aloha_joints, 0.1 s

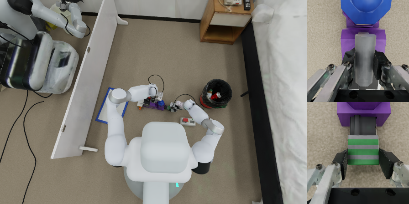R joints -21 58 -42 52 15 -1 -40, 470 -126 19, 12 54 -83, 98 -20 1, 46. L joints -18 -77 91 -63 -34 28 42, 502 35 123, 0 -9 -100, -98 18 -2, 24. Camera 29 30 1491, 32 1 -95, 5 -100 0
[-0.321, -1.344, 1.591, -1.095, -0.590, 0.494, 0.728, 0.24, -0.373, 1.012, -0.738, 0.909, 0.264, -0.019, -0.700, 0.45]

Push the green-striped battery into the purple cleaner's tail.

[-0.318, -1.347, 1.588, -1.099, -0.593, 0.490, 0.734, 0.00, -0.370, 1.031, -0.735, 0.923, 0.268, -0.027, -0.697, 0.01]
